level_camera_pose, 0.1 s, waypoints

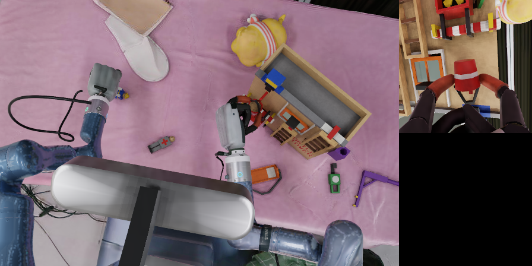R 139 898 232, 79 27 55, -54 -9 83, 33, tips 28 103 116, 23 131 140, 4 69 73, -14 77 67, -32 79 67. L -273 1068 334, -24 97 6, 27 0 96, 43, tips -17 90 123, -3 127 150, 7 71 81, 25 77 72, 45 80 77. Camera 1111, 0 98 18, 100 0 0
R535724308579527555446491583033t500500500i500500500m500500500r500500500l500500500 L432767334476597506527500596043t500500500i500500500m500500500r500500500l500500500

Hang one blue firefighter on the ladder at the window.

R535725309579527555445490583000t500499501 L432767334476597507527500596042t500501499i500499500
